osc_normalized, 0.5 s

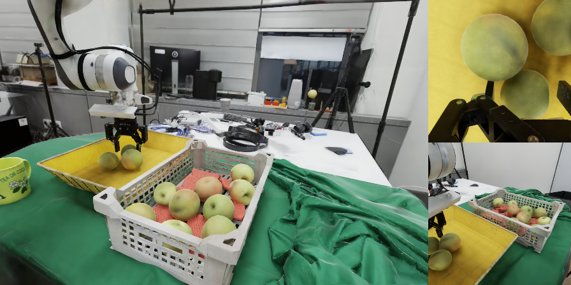R 602 259 56, -3 -1 -100, -35 94 0, 75. Camera 93 -297 357, 86 38 -34, 42 -91 5

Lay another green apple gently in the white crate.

[0.001, -0.001, -0.033, 0.000, 0.000, 0.000, -0.72]
